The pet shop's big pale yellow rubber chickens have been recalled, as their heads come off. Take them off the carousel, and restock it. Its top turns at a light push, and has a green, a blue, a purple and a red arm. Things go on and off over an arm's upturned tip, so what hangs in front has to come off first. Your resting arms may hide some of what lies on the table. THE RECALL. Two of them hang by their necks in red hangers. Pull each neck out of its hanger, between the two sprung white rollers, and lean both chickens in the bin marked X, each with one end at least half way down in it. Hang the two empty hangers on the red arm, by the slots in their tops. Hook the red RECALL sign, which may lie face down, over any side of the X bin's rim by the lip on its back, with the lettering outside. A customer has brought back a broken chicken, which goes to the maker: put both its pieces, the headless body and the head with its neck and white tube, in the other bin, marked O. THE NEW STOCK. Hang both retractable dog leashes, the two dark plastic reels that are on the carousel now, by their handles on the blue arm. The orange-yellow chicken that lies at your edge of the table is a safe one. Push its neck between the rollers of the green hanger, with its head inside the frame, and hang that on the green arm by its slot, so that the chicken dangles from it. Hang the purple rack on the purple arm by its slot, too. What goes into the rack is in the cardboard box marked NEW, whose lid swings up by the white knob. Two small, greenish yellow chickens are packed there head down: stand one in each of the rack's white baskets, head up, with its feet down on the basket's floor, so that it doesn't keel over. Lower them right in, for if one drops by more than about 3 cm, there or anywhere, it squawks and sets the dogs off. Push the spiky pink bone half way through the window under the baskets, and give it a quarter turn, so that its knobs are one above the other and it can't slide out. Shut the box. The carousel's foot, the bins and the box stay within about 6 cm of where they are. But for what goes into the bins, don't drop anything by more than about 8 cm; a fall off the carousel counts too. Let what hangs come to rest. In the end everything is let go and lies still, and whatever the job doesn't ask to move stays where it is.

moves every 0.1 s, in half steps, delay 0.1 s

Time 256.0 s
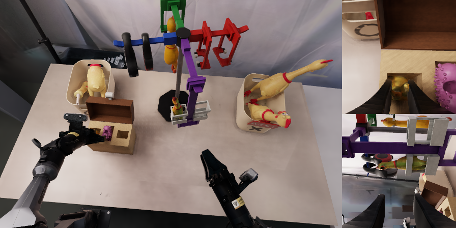C564 R524649286456501590504600501030 L421695320505582557600501490019

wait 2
L500476500
L500452500
L500430500
L500418500
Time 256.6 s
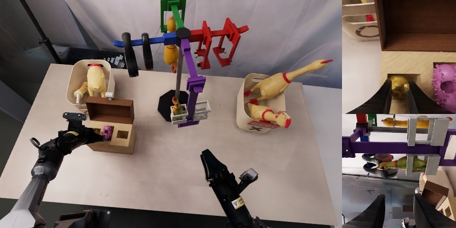C564 R524649286456501590504600501030 L421689320505582557599501490019

L500406498
L500398496
L500390496
L500386496
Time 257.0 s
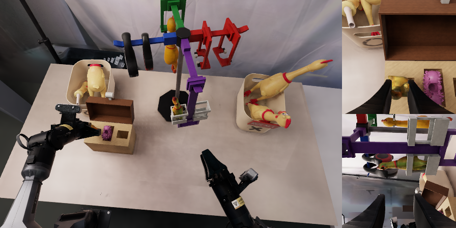C564 R524649286456501590504600501030 L421675320505582557599501489019

L500390496
L498396494
L508414479507494493490
L517430463513492487490
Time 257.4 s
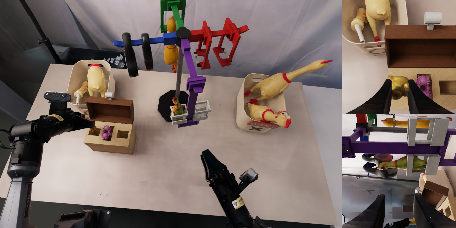C564 R524649286456501590503600501030 L422659320505581558599501490019

L531456441520488476490
L543472430526486470490
L551486436529488464490
L554486447533490459490
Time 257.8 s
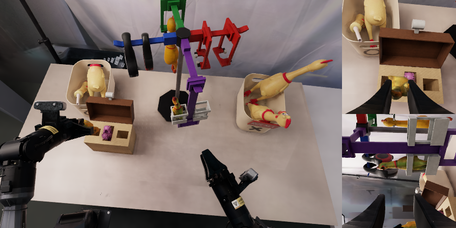C564 R524649286456501590503600501030 L428654308512571570599487496019

L557484461535494457490
L560482469535496457490
L558482475534498455490
L561480479534500455490
